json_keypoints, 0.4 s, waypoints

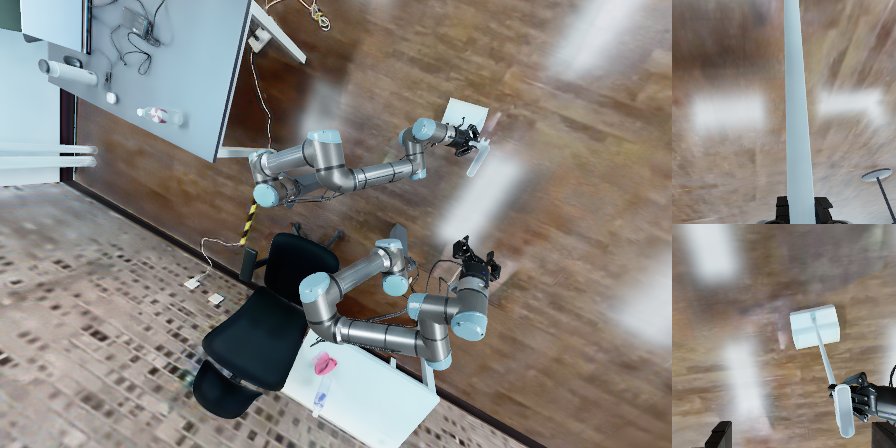R 383 -432 1109, 48 2 -88, -2 100 1, 88. L 686 -302 739, 27 -78 -57, 96 22 16, 18. Camera 486 -67 1959, -36 7 -93, 51 -82 -26
{"right": {"points": [325.1, -434.2, 1213.9, 383.6, -485.8, 1108.1, 382.0, -378.2, 1109.4]}, "left": {"points": [653.9, -209.2, 807.8, 704.8, -298.1, 742.4, 668.0, -306.5, 736.4]}}

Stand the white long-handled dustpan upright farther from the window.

{"left": {"points": [663.6, -264.8, 773.5, 695.9, -359.7, 706.8, 676.3, -362.1, 703.7]}}
